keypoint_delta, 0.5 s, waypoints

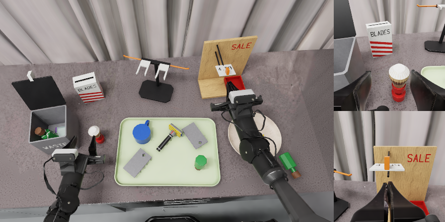R 191 631 415, -16 8 98, 99 0 17, 0. L -290 731 267, -1 30 95, 100 7 -1, 55. Camera 848, -2 89 46, 100 2 0

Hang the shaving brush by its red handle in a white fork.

R500500500 L528542492464499511457509479
